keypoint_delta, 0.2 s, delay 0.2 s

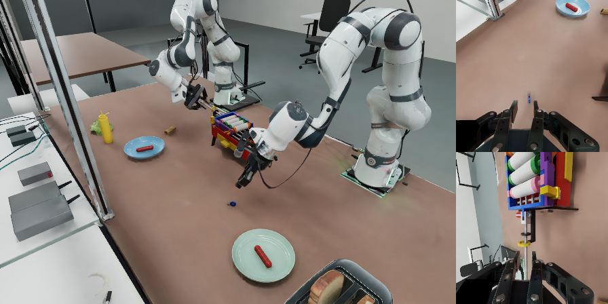R -119 616 1384, 56 70 45, -59 72 -38, 23. L 46 672 825, -45 88 15, 28 -2 96, 30. Camera 806, 0 55 84, 100 0 0

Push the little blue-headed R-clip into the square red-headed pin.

R500500500497503498502497501 L504537502501503493504501502
